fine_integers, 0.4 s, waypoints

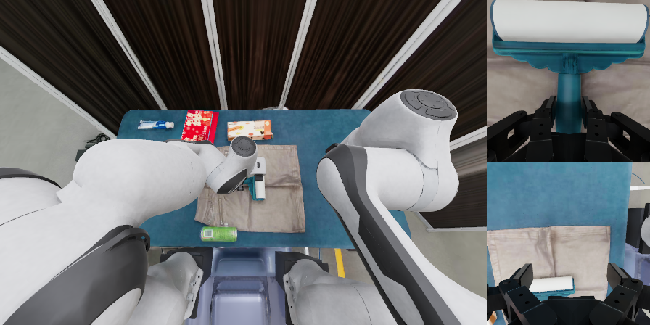R 322 -245 304, -3 1 -100, -100 0 3, 85. L 373 32 65, -1 7 -100, -100 -7 1, 29. Camera 151 -4 837, 37 3 -93, 5 -100 -1
32210,-24499,30435,22168,-22068,-503,8491,37302,3172,6512,-22616,21160,832,2931

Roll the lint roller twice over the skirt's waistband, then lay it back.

32208,-24500,30433,22168,-22068,-504,8490,36756,11729,5966,-22410,21374,712,31
